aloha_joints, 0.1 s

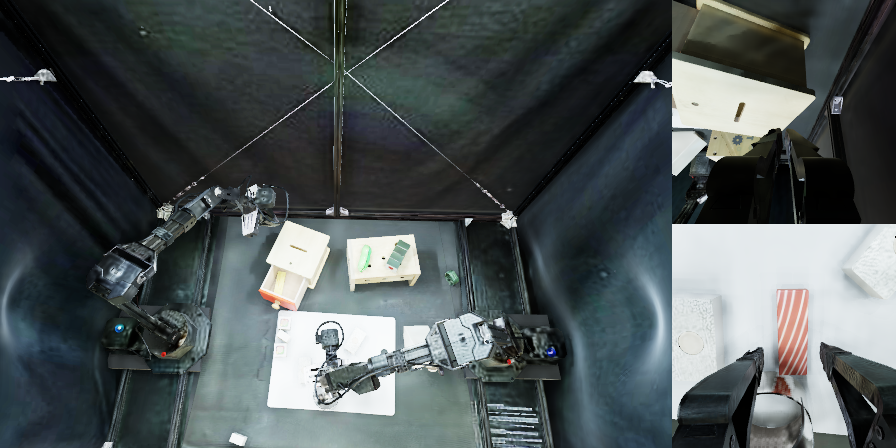R joints 15 31 -5 -14 65 104, -82 1 37, 21 4 -98, 13 -99 -1, 43. L joints 65 2 19 -45 55 84, 321 181 168, 1 -67 -75, 100 4 -2, 0. Camera -206 -7 1256, 44 1 -90, 2 -100 1
[1.128, 0.041, 0.336, -0.789, 0.958, 1.465, 0.00, 0.255, 0.539, -0.093, -0.245, 1.137, 1.813, 0.68]

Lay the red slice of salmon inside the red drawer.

[1.128, 0.041, 0.336, -0.789, 0.958, 1.465, 0.00, 0.234, 0.579, -0.073, -0.251, 1.086, 1.822, 0.70]
